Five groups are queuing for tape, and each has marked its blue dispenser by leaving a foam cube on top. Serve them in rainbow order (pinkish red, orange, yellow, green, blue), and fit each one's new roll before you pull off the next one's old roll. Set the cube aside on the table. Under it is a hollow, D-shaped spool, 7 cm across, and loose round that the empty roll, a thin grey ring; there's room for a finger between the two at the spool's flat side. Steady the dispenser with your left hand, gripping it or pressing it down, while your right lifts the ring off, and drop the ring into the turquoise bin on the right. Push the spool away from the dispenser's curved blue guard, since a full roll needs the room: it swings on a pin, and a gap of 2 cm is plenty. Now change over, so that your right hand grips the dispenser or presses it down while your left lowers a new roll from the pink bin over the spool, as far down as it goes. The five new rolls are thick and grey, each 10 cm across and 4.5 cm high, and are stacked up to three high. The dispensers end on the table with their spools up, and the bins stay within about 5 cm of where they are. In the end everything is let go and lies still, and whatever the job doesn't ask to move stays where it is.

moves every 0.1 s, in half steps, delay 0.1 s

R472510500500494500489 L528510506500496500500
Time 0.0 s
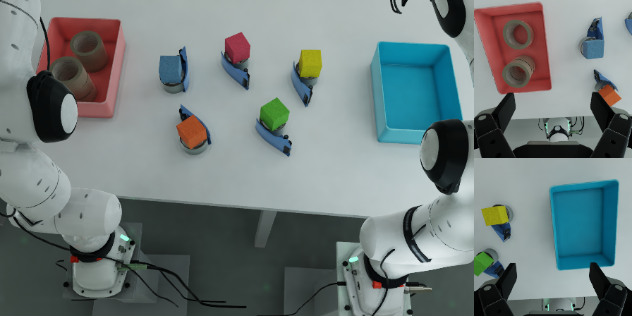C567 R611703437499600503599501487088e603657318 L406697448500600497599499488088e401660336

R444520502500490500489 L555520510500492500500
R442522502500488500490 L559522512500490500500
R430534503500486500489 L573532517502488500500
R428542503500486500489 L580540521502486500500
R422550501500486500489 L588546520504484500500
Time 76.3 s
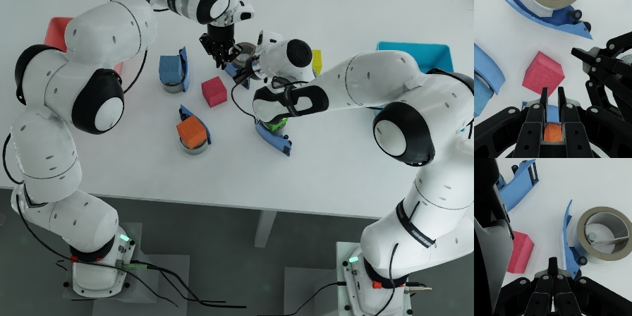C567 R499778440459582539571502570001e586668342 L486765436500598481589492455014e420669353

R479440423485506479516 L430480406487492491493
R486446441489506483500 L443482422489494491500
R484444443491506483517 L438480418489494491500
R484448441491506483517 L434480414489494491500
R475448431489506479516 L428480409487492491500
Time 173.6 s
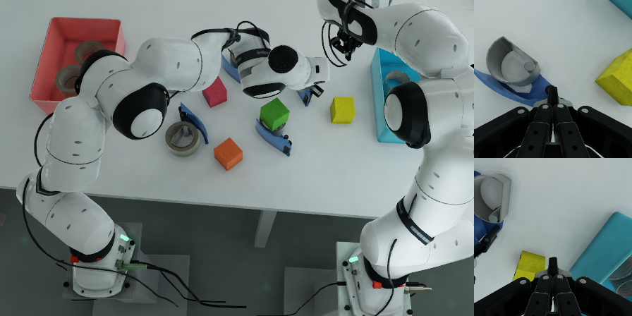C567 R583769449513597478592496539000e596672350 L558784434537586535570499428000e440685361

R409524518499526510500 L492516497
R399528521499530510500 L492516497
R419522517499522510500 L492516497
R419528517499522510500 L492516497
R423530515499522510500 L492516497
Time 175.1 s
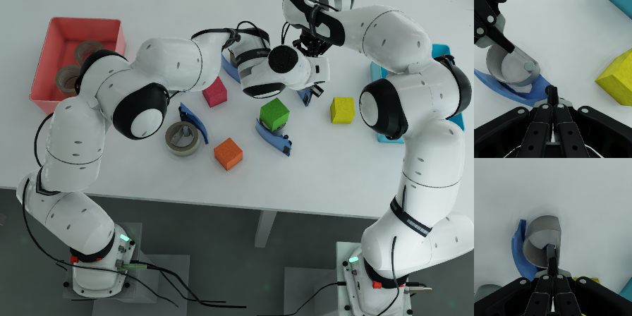C567 R559782452508597475599495512000e588682360 L558784434537586535570499428000e440685361

R475520510503506510500 L492516497
R475514510503506510500 L492516497
R476510508503506510500 L492516497
R478506507501504510500 L492516497
R480506507501504510500 L492516497
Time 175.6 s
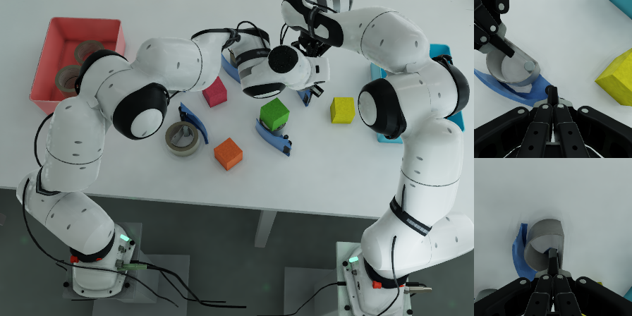C567 R558784453508597475599495511000e588683360 L558784434537586535570499428000e440685361

R480506507501504510500 L492516497
R482506507501504510500 L492516497
R490504505501502508500 L492516497
R496502504 L492516497
L492516497
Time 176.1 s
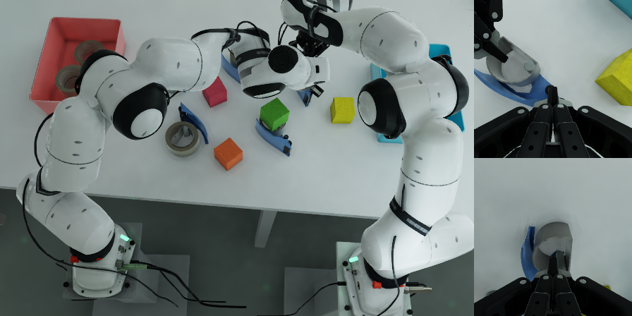C567 R555785453503597476600499509000e588683361 L558784434537586535570499428000e440685361

L492516497
L492516497
L492516497
L492516497
L492516497
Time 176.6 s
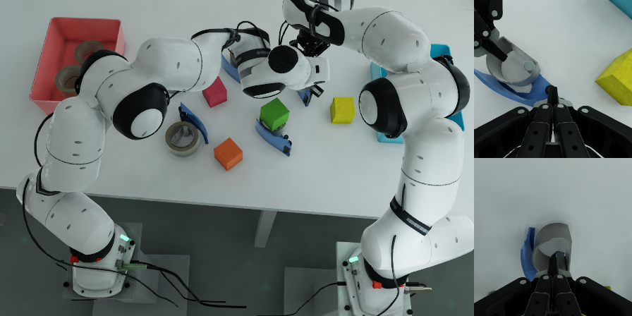C567 R556785454502597476600500509000e588683361 L558784434537586535570499428000e440685361

L492516497
L492516497
R500516498 L492516497
R502532500 L492516497
R504544500 L492516497
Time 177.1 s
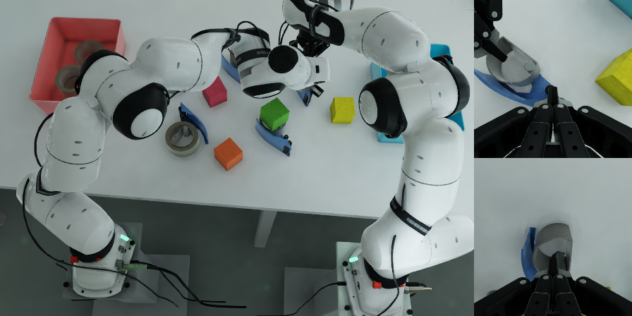C567 R555786454502597476600500510000e588684361 L558784434537586535570499428000e440685361

R506552498 L492516497
R518540495 L492516497
R527524490 L492516497
R537508488 L492516497
R541500485 L492516497
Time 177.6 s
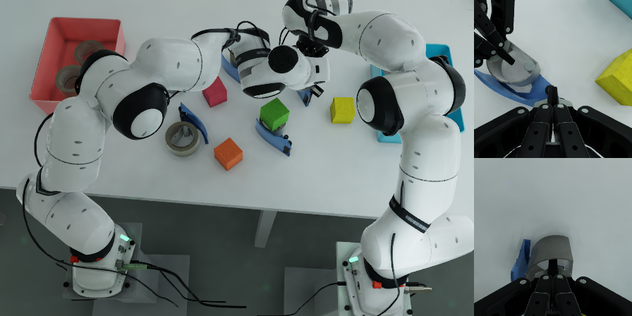C567 R557793455501597475600501510000e589687364 L558784434537586535570499428000e440685361

R543496483 L492516497
R545494481 L492516497
R547492477 L492516497
R546490475 L492516497
R538488473 L492516497
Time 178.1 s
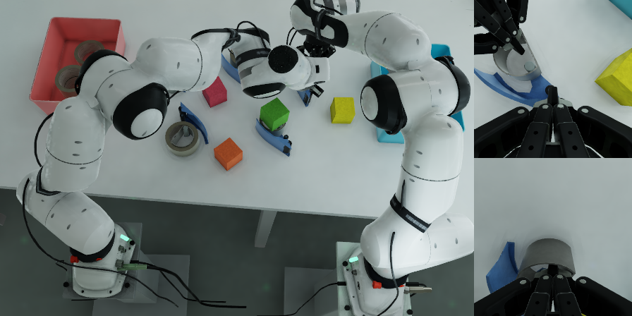C567 R563794456501597475600502509000e591686364 L558784434537586535570499428000e440685361

R528488474 L492516497
R521488479 L492516497
R517488479 L492516497
R517470481 L492516497
R515452481 L492516497
